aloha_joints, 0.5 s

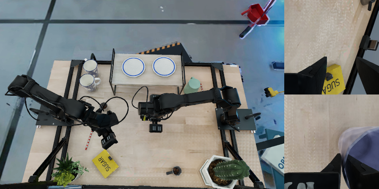R joints 5 114 96 -61 7 3, -13 -34 117, 10 19 -98, 99 0 11, 4. L joints -20 73 54 -32 7 -57, -145 148 167, -34 -52 -78, -73 -38 57, 37. Camera -289 16 1026, 40 1 -92, 2 -100 0
[-0.357, 1.281, 0.937, -0.555, 0.127, -0.987, 0.46, 0.080, 1.997, 1.682, -1.058, 0.116, 0.058, 0.05]

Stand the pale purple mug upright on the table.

[-0.438, 1.904, 1.474, -1.168, 0.315, -1.148, 0.46, 0.052, 2.095, 1.711, -1.082, 0.073, 0.096, 0.35]
